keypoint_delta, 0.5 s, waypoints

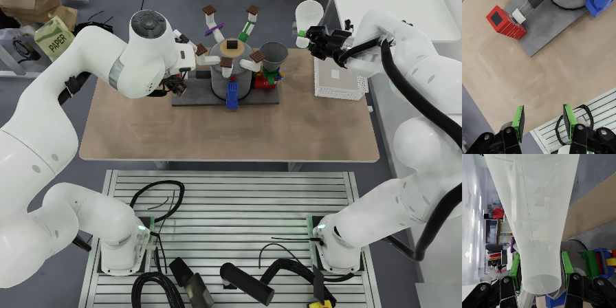R 278 754 826, -71 32 62, 39 92 -3, 46. L -188 722 572, -8 95 31, 82 24 -52, 50. Camera 1009, 2 91 43, 100 -2 0

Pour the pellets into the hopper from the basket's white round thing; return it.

R581505513505541482458466463 L638550480461486559460468519
